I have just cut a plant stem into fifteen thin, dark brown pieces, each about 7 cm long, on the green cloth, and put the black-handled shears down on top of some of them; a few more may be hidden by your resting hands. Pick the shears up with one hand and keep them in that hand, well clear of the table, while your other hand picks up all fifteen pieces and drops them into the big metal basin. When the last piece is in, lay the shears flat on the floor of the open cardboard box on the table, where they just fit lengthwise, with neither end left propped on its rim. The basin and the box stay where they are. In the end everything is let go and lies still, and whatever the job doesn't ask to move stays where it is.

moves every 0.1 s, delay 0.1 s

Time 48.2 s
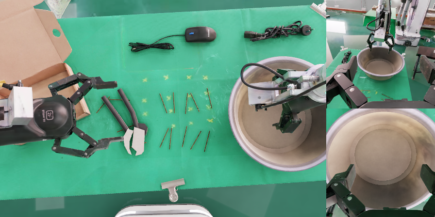C581 R570690283499600500498500600099e599569244 L484633270598518511513492401086e382615211

L494547506511515519500
L493553508513517523500e517472554
L494554508514518524500e518468548
L492556510514518524500
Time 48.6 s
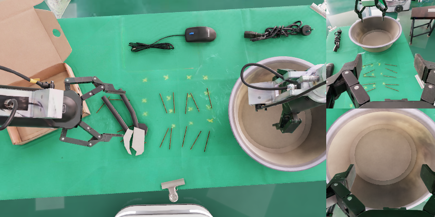C581 R570690283499600500498500600099e599569244 L480657272588548495489509401082e388609228

L493556509514518524500
L494557508514519524500
L494558508514519524500e525484528
L494558508514519525500e525485524
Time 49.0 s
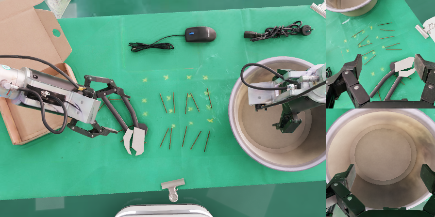C581 R570690283499600500498500600099e599569244 L475682275561578486459516410082e398603242

L492558509515519525500
L493558509515519524500
L494559508514519524500
L496557507513519523500e546506517
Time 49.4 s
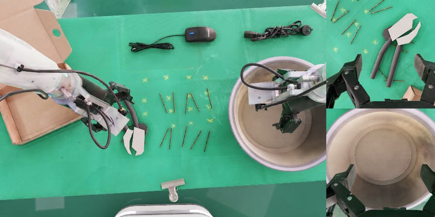C581 R570690283499600500498500600099e599569244 L470706279525597492432511427082e411601251

L497554505512519522500e550509514
L499537504509514515500
L503523501505509509500
L501511501502504504500
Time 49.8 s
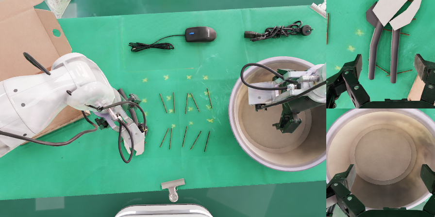C581 R570690283499600500498500600099e599569244 L468722281500600501418501443082e425605255

L502504500
hold
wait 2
L500511500
L501521500500501499500
